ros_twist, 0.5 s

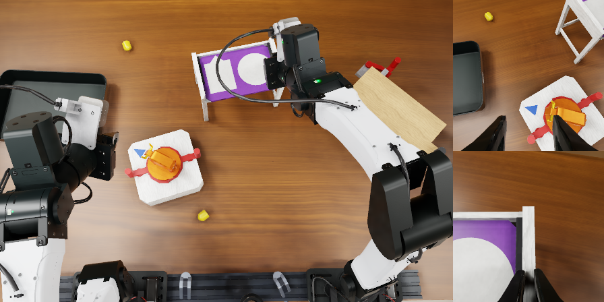R 481 -99 148, 69 14 -71, 20 -98 0, 10. L 268 239 249, 69 -18 -71, -25 -97 0, 36. Camera 29 22 903, 30 0 -95, -1 -100 0

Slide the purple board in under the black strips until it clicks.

right_twist: {linear: {x: -0.002, y: 0.000, z: 0.002}, angular: {x: 0.00, y: 0.00, z: 0.00}}
right_gripper: {position: 0.030}
left_twist: {linear: {x: 0.000, y: -0.001, z: 0.000}, angular: {x: 0.00, y: 0.00, z: -0.01}}
left_gripper: {position: 0.036}
